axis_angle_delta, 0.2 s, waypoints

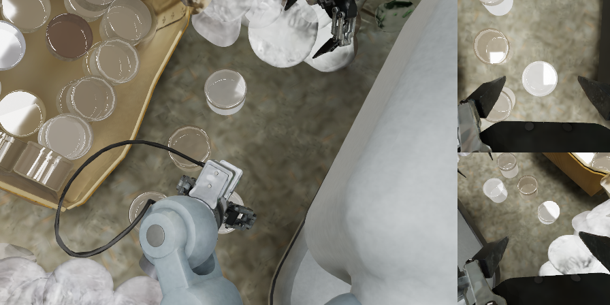R 215 -215 289, 28 41 -87, 83 -57 0, 101. L 200 83 173, -1 -34 -94, -100 0 1, 100. Camera 130 189 1067, 11 -20 -97, -87 -49 0

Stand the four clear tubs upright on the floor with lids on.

right position: 0.0 0.0 0.0; rotation: -0.47 -0.56 -0.68 0.1; gripper: 10.1
left position: 0.3 0.0 0.1; rotation: -0.47 -0.88 0.07 0.4; gripper: 10.1
